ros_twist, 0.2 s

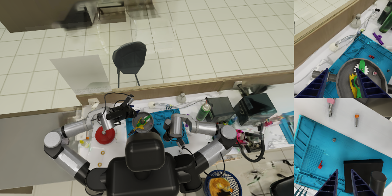R 249 -199 171, 0 0 -100, -50 87 0, 25. L 435 7 316, 50 -59 -63, -73 -68 6, 55. Camera -83 -35 1323, 50 -3 -86, -11 -99 -2

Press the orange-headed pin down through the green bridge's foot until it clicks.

right_twist: {linear: {x: 0.000, y: 0.000, z: 0.000}, angular: {x: 0.00, y: 0.00, z: 0.00}}
right_gripper: {position: 0.026}
left_twist: {linear: {x: 0.049, y: -0.118, z: -0.003}, angular: {x: -0.34, y: -0.21, z: 0.10}}
left_gripper: {position: 0.054}
